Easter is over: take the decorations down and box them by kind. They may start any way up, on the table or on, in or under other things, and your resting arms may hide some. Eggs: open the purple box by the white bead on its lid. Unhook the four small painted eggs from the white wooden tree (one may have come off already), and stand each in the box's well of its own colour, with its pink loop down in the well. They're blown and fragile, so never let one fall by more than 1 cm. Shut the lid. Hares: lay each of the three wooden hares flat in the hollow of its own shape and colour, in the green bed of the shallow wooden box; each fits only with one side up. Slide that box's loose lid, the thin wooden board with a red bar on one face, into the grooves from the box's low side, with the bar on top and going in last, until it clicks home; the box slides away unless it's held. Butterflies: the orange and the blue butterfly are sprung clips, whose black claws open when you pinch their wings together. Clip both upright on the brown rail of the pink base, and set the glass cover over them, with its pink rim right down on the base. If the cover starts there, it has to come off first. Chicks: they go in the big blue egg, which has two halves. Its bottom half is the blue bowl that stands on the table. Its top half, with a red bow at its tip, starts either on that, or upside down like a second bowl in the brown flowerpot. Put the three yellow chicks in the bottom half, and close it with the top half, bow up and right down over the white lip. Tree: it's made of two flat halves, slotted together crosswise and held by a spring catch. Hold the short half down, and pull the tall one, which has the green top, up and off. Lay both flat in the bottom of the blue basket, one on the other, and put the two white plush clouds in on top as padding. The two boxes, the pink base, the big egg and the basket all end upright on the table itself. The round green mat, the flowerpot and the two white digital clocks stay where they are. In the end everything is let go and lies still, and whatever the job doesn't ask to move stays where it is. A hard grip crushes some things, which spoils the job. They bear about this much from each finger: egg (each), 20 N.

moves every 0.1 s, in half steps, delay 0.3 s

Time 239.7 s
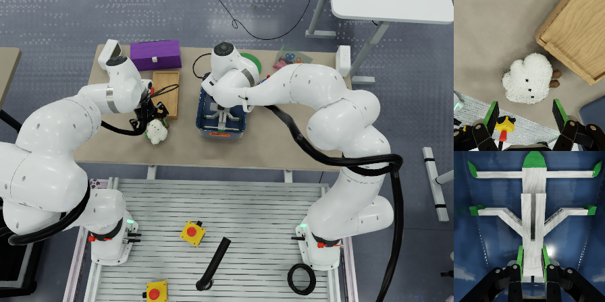C567 R498781427501600498401501511030e574669347 L429773391515597479580500560085e395649303

R500500500500500500516 L505520494
R500500500500500500516 L512538489500498497500
R500500500500500500516 L514546488
R500500500500500500509 L509538491
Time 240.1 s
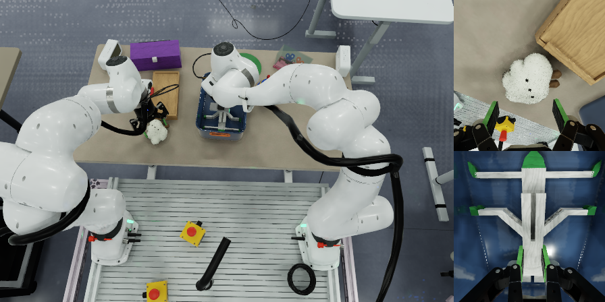C567 R498781427501600498401501511030e574669347 L429773391515597479580501560085e395649303

R500480500 L507526495
R500462500 L507524495
R499452498 L505514497
R499458498 L503504498
